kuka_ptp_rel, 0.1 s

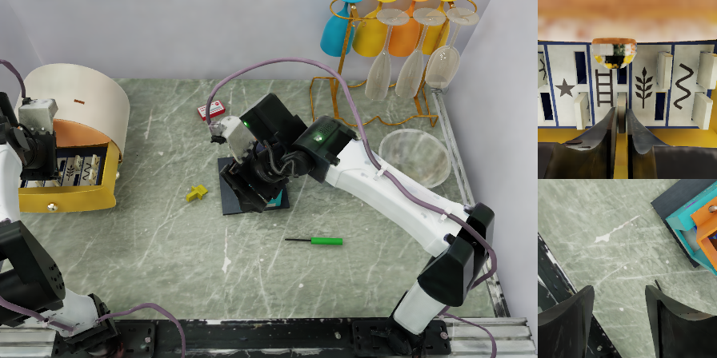R joints 50 94 96 -59 -12 -6, 220 8 240, 18 54 -82, 87 -48 -12, 45. L joints 24 84 71 -48 10 20, 316 425 167, 52 2 -85, 3 -100 0, 7. Camera -180 3 960, 52 -4 -85, -2 -100 3

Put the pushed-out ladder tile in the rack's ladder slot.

R: GRIP(45.4)
L: PTP_REL {A1 0.00, A2 -0.04, A3 0.00, A4 0.08, A5 0.00, A6 0.00}
L: GRIP(20.3)
